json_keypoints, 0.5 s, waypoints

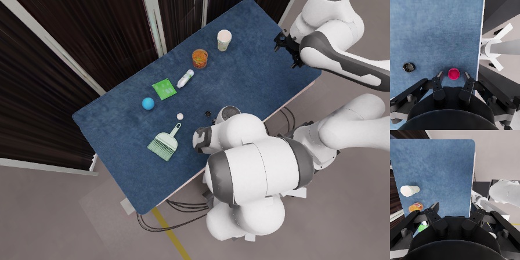R 336 -251 316, 1 0 -100, -100 -2 -1, 85. L 274 80 25, -1 0 -100, -100 2 1, 56. Camera 157 336 1144, 18 -15 -97, -60 -80 1
{"right": {"points": [334.9, -250.5, 435.7, 388.9, -249.7, 316.4, 284.1, -252.1, 315.1]}, "left": {"points": [274.9, 80.0, 144.8, 236.0, 80.9, 25.0, 312.2, 79.6, 24.6]}}

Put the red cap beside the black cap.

{"left": {"points": [274.0, 79.2, 141.1, 262.4, 79.7, 21.1, 285.5, 79.3, 21.1]}}
